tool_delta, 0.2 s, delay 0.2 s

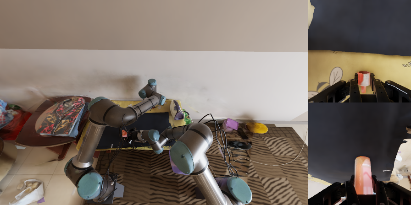R -239 925 408, -81 54 23, -27 0 -96, 42. L -12 957 741, 1 100 -9, -99 0 -10, 29. Camera 1049, 0 77 64, 100 0 0

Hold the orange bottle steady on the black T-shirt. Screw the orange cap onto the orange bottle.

R500500500500500500460 L501499478500500500471
